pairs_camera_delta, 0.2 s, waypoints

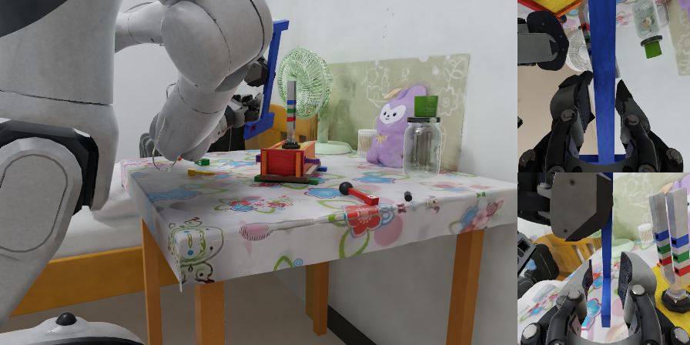R -8 -168 957, 58 -41 71, 81 41 -42, 27. L 20 -228 967, 70 68 -22, 60 -39 70, 23. Camera 207, 0 -98 -20

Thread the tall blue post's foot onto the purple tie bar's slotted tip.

R: position x=+0 y=+0 z=+0 rotation rx=+0.1 ry=-0.1 rz=+0.1 grip=+1 | L: position x=+1 y=-3 z=-1 rotation rx=-0.1 ry=+0.1 rz=-0.3 grip=-13
